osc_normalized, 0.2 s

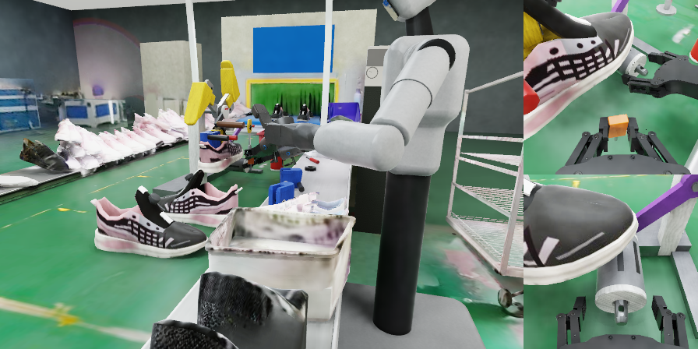R 553 -98 36, 91 -6 -40, -6 -100 0, 71. L 499 41 93, 60 -68 -42, -75 -66 1, 20. Camera 146 1144 328, 27 -93 -25, -96 -28 1

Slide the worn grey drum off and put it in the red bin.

[0.074, -0.001, -0.030, 0.000, 0.000, 0.000, -0.88, 0.000, 0.000, 0.000, 0.000, 0.000, 0.000, 1.00]
